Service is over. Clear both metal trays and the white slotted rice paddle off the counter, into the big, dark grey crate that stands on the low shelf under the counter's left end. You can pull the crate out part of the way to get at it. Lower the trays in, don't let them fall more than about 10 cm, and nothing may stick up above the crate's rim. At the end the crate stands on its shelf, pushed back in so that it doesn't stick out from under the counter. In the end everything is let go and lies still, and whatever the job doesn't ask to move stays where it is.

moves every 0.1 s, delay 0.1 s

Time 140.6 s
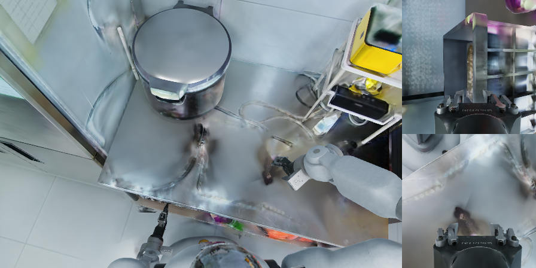C567 R572770325482596520436473572063e615630258 L458885310521540589491592461040e422773204

L491493486
L492493486
L493494486
L493494486
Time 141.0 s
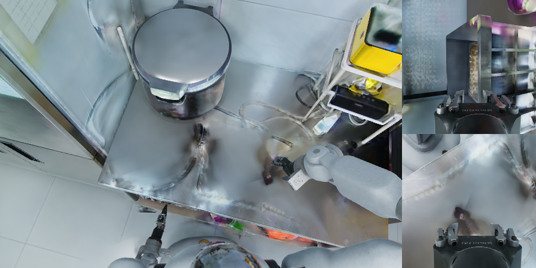C567 R572770325482596520436473572063e615630258 L457880308521540589491591461040e418770200

L493494486
L492494486
L492494486
L492494486
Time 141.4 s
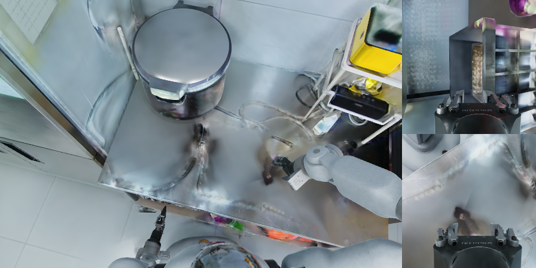C567 R572770325482596520436473572063e615630258 L456875305521540589491591461040e414766196

L493494486
L493494486
L494499489
L494504491
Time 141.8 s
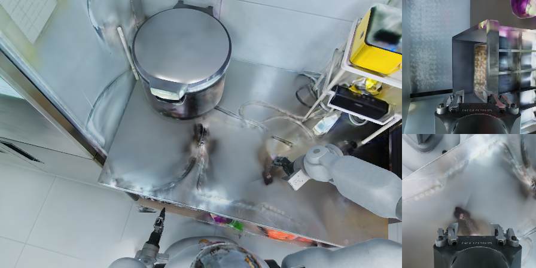C567 R572770325482596520436473572063e615630258 L455870302521540589491592461040e411763193

L494507492
L493508492
L493508492
L493508492
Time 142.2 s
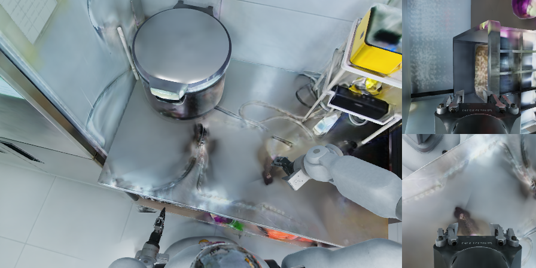C567 R572770325482596520436473572063e615630258 L455869302521540589492591460040e411763192

L495506494
L497504496
L498502498
L499501499
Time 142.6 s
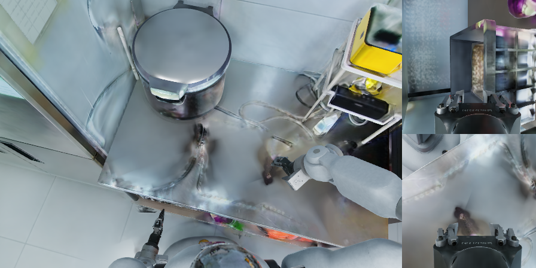C567 R572770325482596520436473572063e615630258 L454871301520542589491591459040e411762192

hold
hold
hold
hold
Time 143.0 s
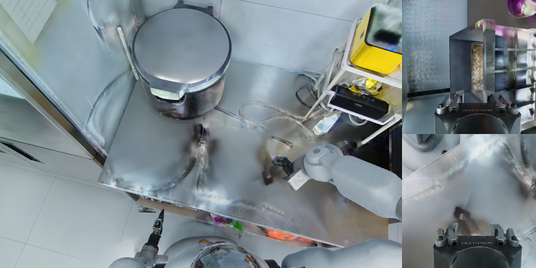C567 R572770325482596520436473572063e615630258 L454871300520542588491591459040e411762192

hold
hold
hold
hold
